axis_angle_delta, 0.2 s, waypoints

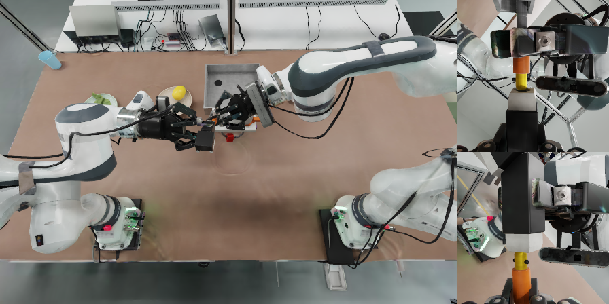R 245 73 415, -29 90 -34, 61 44 66, 15. L 181 80 479, -13 -99 2, 66 -7 75, 28. Camera -54 20 937, 35 1 -94, -1 -100 -1

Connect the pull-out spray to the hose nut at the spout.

right position: -0.2 0.1 0.1; rotation: -0.46 -0.50 0.74 0.4; gripper: 0.0
left position: 0.9 -0.5 -1.1; rotation: 0.94 -0.33 -0.05 1.5; gripper: 0.0
